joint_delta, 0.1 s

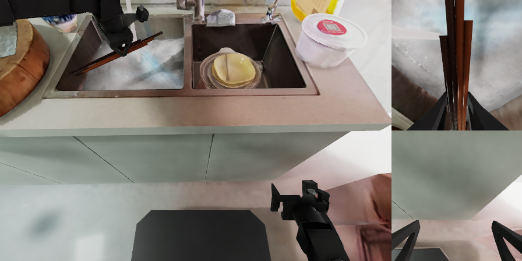R joints 38 7 -4 -108 -1 -2 14, 334 -269 -178, 83 -9 -54, -1 -99 14, 99. L joints 90 -31 -112 62 78 -17 -63, 710 259 27, 21 14 -97, -77 -59 -25, 25. Torso joints 120. Base. Camera 218 23 377, 50 0 -87, 0 -100 0

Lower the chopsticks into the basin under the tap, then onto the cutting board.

L474513505464475494516475 B500500500
